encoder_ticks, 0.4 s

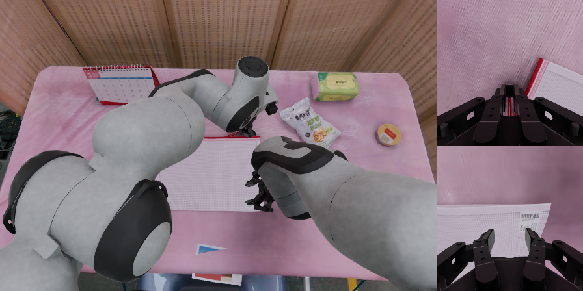R joints 10 16 3 -145 67 148 -8, 409 -97 24, -4 50 -86, -100 -7 0, 45. L joints -15 47 -14 -90 14 135 -17, 624 -63 24, -1 -1 -100, -89 -46 1, 10. Camera 230 -8 850, 37 2 -93, 7 -100 0
2161,2234,2083,401,2807,3733,1958,45,1877,2583,1891,1029,2203,3582,1857,10

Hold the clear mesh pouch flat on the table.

2162,2258,2083,408,2822,3758,1947,45,1970,2506,1886,890,2199,3649,1945,0
